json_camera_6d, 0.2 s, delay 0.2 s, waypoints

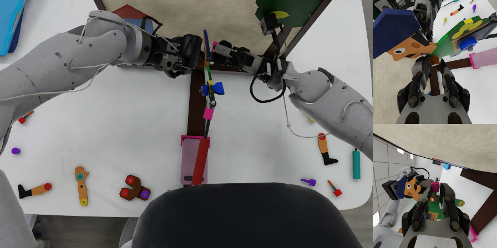R 77 -188 853, -91 -41 6, 11 -8 99, 20. L 26 -150 847, 81 10 57, -21 97 13, 21. Camera 1072, 0 -17 -99
{"right": {"position": [0.077, -0.188, 0.853], "rotation": [0.399, -0.909, -0.120, 0.106, -0.084, 0.991], "gripper": 0.020}, "left": {"position": [0.026, -0.150, 0.847], "rotation": [0.542, 0.223, -0.810, -0.209, 0.970, 0.127], "gripper": 0.021}}

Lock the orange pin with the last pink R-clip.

{"right": {"position": [0.078, -0.193, 0.847], "rotation": [0.405, -0.906, -0.124, 0.102, -0.090, 0.991], "gripper": 0.000}, "left": {"position": [0.031, -0.143, 0.847], "rotation": [0.530, 0.213, -0.821, -0.224, 0.969, 0.107], "gripper": 0.000}}
